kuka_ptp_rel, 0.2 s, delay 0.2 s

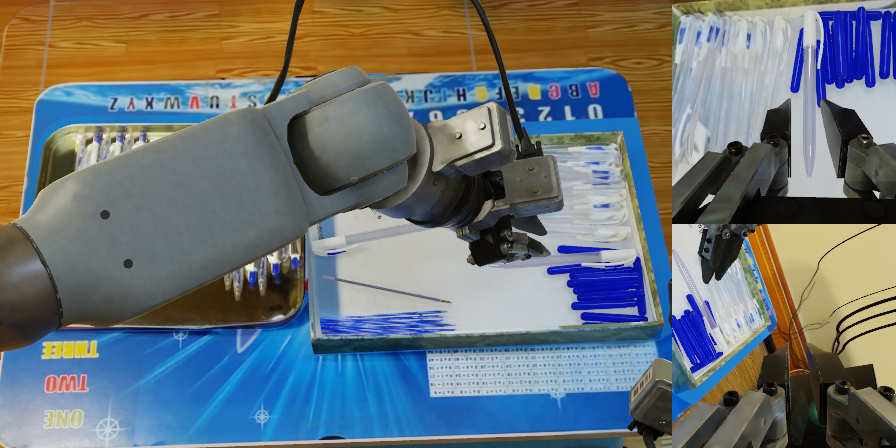R joints -93 38 32 127 -25 -23 -5, 487 -293 153, 95 10 -28, 30 -27 91, 13. L joints -15 -83 67 -59 -49 27 32, 589 -211 45, 16 -61 -77, -99 -8 -14, 20. Camera 88 -18 916, 51 0 -86, -1 -100 0

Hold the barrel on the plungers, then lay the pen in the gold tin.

R: GRIP(12.0)
L: PTP_REL {A1 0.26, A2 -0.50, A3 0.46, A4 1.07, A5 0.35, A6 -0.72, A7 0.56}
L: GRIP(19.0)
